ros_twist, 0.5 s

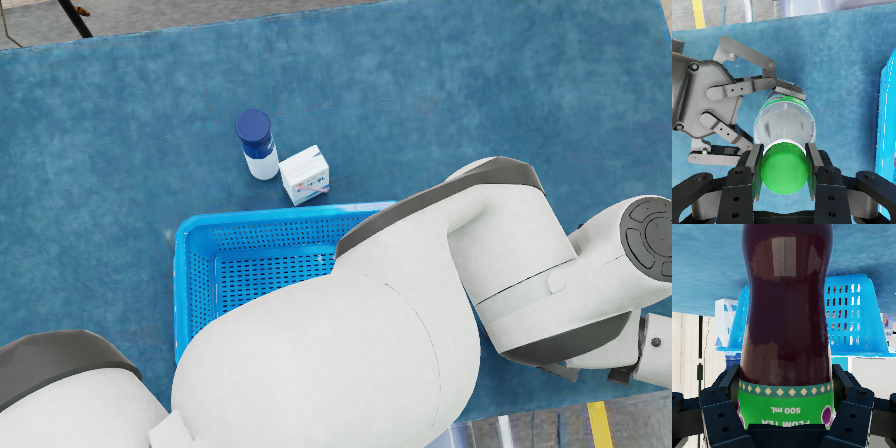R 320 -302 117, 39 88 -26, -92 40 -1, 57. L 319 -300 234, 0 0 -100, 6 100 0, 28. Camera 216 -38 1086, 26 -3 -97, -11 -99 0

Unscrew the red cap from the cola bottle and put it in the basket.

right_twist: {linear: {x: 0.002, y: 0.000, z: 0.003}, angular: {x: 0.00, y: -0.01, z: -0.01}}
right_gripper: {position: 0.018}
left_twist: {linear: {x: 0.001, y: -0.003, z: 0.003}, angular: {x: 0.01, y: -0.01, z: 1.90}}
left_gripper: {position: 0.000}
